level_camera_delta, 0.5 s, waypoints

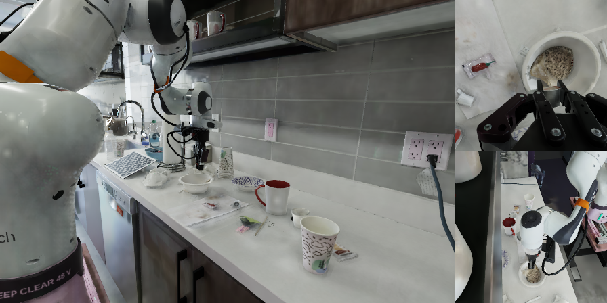R -111 276 978, -2 100 -2, -42 1 91, 27. Camera 396, 1 21 98, 100 -3 0

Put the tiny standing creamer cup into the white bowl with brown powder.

R491571524501502499499
